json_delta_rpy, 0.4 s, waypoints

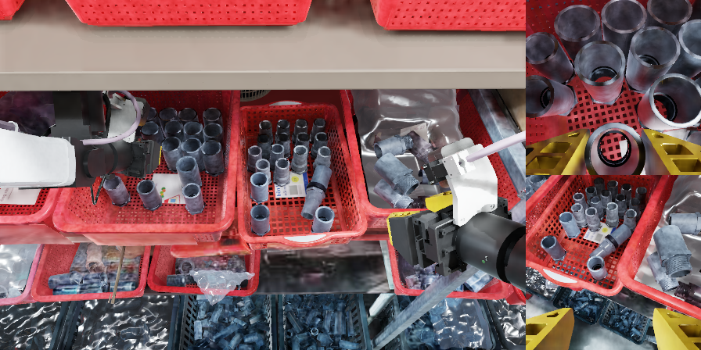R 282 -201 214, 71 33 -63, 41 -91 -2, 50. L 502 218 75, 69 -17 -71, -24 -97 0, 33. Camera 52 -5 617, 58 -1 -81, -1 -100 0

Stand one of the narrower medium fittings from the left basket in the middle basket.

{"right": {"rotation": {"roll": 0.1, "pitch": 0.0, "yaw": 0.1}}, "left": {"position": {"x": -54.8, "y": -77.1, "z": 100.3}, "rotation": {"roll": 0.0, "pitch": -18.0, "yaw": 10.3}, "grip": 0.00}}
